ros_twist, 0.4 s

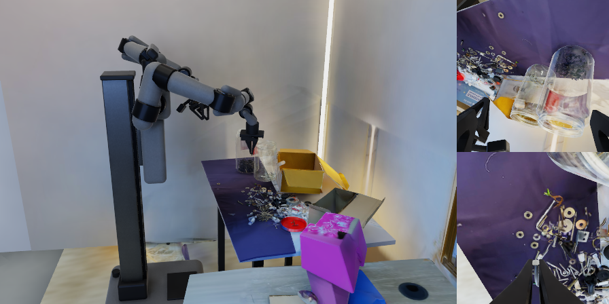R 407 20 173, 0 4 -100, 97 -25 -1, 5. L 219 261 269, 35 -40 -85, 33 90 -28, 89. Camera 72 -1744 826, 12 93 -34, 99 -13 0

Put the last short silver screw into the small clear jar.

right_twist: {linear: {x: 0.163, y: 0.149, z: 0.088}, angular: {x: -0.07, y: 0.02, z: -0.06}}
right_gripper: {position: 0.000}
left_twist: {linear: {x: 0.000, y: 0.000, z: 0.000}, angular: {x: 0.00, y: 0.00, z: 0.00}}
left_gripper: {position: 0.089}
